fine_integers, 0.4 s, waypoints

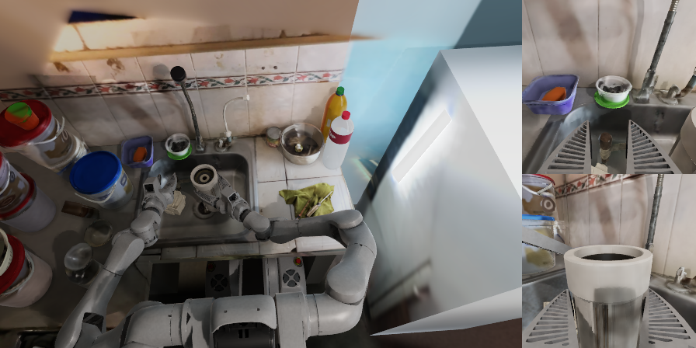R 585 169 65, 73 66 -19, 68 -74 2, 108. L 606 329 106, 89 -1 -46, 1 -100 4, 53. Camera -94 -47 1230, 52 -1 -85, -6 -100 -2
58472,16883,6484,-19834,-7872,-16394,10793,60572,32930,10591,26586,471,16143,5339

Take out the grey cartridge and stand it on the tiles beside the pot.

59066,16463,9987,-19765,-8081,-16937,8524,59999,32274,11315,26045,1190,16046,6412
